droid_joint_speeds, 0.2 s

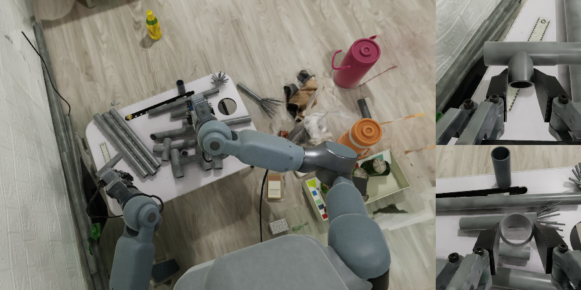R joints -19 68 -31 100 94 -31 76, 582 -21 337, 67 4 -74, 6 -100 0, 34. L joints 73 -62 -16 -123 -65 32 -72, 449 322 308, 65 37 -67, 49 -87 0, 25. Camera 125 40 1393, 27 -9 -96, -31 -95 0

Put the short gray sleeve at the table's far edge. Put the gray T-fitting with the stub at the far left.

[0.26, 0.18, -0.13, -0.41, -0.05, -0.13, -0.41, 1.00, -0.46, 0.13, 0.18, 0.33, -0.30, -0.18, -0.21, 1.00]
